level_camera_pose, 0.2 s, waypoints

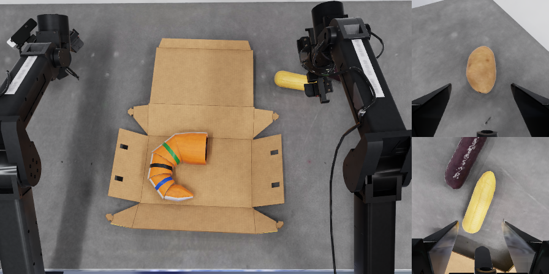R 232 766 557, -5 95 31, 12 32 -94, 60. L -400 778 622, -44 71 55, 63 -19 75, 85. Camera 848, -1 89 46, 100 1 0
R558692389495595531512532406060 L400695405456571555563481575085

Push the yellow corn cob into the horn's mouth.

R558695391488594533496533406056 L400695405456571555563481575086
